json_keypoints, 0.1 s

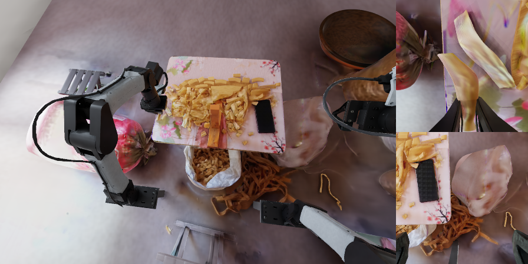R 271 -356 323, 49 -1 -87, -1 -100 1, 98. L 369 258 41, -5 1 -100, 5 -100 -1, 16. Camera 55 5 731, 32 9 -94, 11 -99 -5
{"right": {"points": [212.4, -354.4, 427.5, 271.6, -296.9, 322.2, 270.3, -415.1, 323.3]}, "left": {"points": [375.3, 256.1, 160.4, 370.3, 239.5, 40.3, 368.6, 275.6, 40.8]}}

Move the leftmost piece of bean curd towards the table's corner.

{"right": {"points": [212.4, -354.4, 427.6, 271.7, -296.9, 322.4, 270.4, -415.0, 323.4]}, "left": {"points": [375.3, 256.1, 171.2, 373.6, 240.6, 51.1, 372.0, 273.1, 51.4]}}
